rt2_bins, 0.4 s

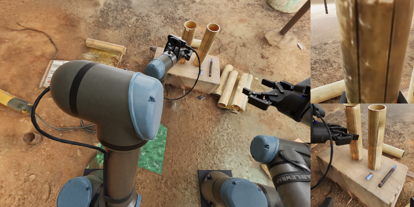R 371 -345 374, 79 38 -48, 43 -90 0, 88. L 679 -139 269, 79 -54 -30, -57 -82 -2, 55. Camera 91 17 818, 41 0 -91, 1 -100 0

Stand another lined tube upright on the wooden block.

0 128 128 128 128 128 128 0 127 129 128 128 128 128 11
